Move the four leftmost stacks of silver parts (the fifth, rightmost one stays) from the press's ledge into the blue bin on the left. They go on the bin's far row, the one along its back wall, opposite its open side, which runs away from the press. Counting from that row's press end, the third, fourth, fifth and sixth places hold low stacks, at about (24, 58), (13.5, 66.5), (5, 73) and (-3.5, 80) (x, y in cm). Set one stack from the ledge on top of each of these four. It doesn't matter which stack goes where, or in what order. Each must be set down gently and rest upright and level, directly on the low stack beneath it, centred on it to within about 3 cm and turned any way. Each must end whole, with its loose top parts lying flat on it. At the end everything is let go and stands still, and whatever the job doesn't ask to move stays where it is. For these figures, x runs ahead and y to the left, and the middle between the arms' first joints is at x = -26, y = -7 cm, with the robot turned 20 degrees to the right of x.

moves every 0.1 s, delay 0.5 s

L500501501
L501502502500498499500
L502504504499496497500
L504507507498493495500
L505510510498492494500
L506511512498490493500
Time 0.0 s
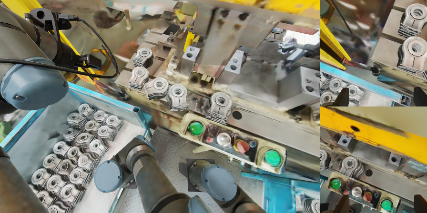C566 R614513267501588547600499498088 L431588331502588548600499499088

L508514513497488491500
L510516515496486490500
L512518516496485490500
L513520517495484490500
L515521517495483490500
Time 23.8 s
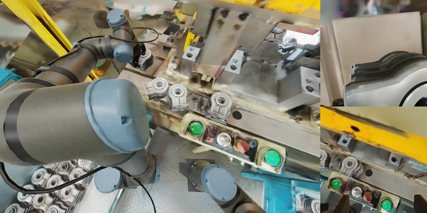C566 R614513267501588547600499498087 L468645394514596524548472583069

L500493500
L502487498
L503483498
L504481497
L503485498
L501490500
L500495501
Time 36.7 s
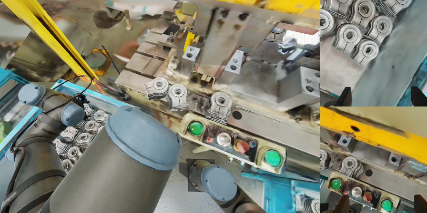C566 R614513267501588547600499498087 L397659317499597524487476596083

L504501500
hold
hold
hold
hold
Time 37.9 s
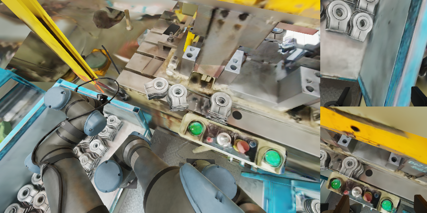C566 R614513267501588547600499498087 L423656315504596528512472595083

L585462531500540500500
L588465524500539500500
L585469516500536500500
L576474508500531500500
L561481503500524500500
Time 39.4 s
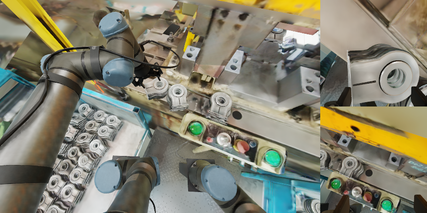C566 R614513267501588547600499498087 L488626338527596509591472531083

L500517500
L500517500
L500517500
L500517500
L500517500
L500517500
L500513500
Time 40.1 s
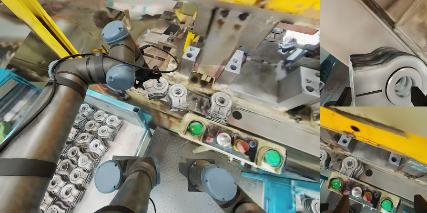C566 R614513267501588547600499498087 L488632339527596509591472531083

L500512500
L500512500
L501513500
L501512500
L500509500
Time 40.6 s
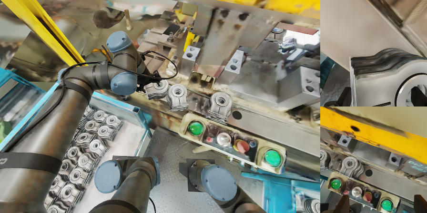C566 R614513267501588547600499498087 L488640339527596509591472531083

L500505500
hold
L500501501500500501460
L500500501500500501460
L500500500500500500460
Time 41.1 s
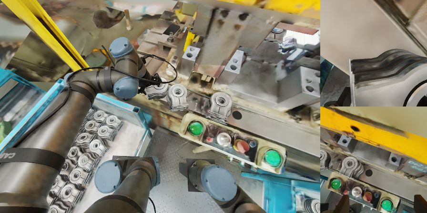C566 R614513267501588547600499498087 L488644339527596509591472531083

L500499498499500500460
L500499499500500500460
L500499499500500500460
hold
hold
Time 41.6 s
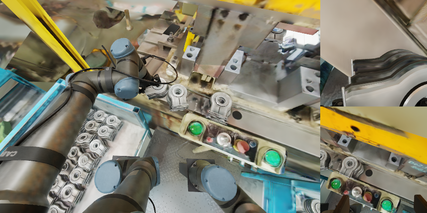C566 R614513267501588547600499498087 L488645339526596509591472531070

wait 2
L499496500
L499493500
L496488498
L493486498
L491485497
L491485498
L494488498
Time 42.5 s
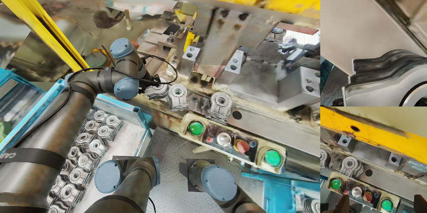C566 R614513267501588547600499498087 L488644339526596509591472531069

L497493500
L499498500
hold
hold
hold
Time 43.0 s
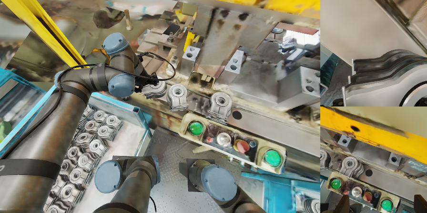C566 R614513267501588547600499498087 L485639338526596509591472531069

hold
L494499500500497500490
L478498497500490500490
L455499492499479500490
L434501485499468501490
L422503478499460501490
L418506470500456501490
L421509464500454500490
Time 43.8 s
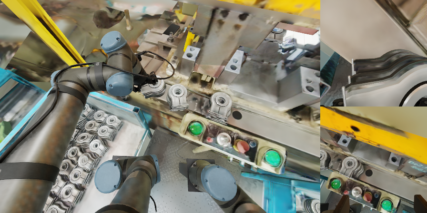C566 R614513267501588547600499498087 L483637337526596510590472533069

L428513459500454500490
L438515459500456500490
L450515463501462500490
L464513471501470500490
L479509481500481500490
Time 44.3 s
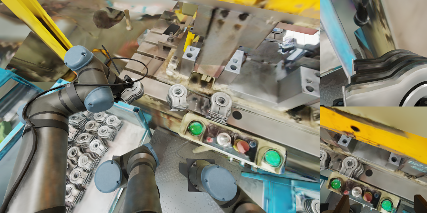C566 R614513267501588547600499498087 L452638328517596521560473575069

L491505492500492500490
L498502498
hold
hold
hold
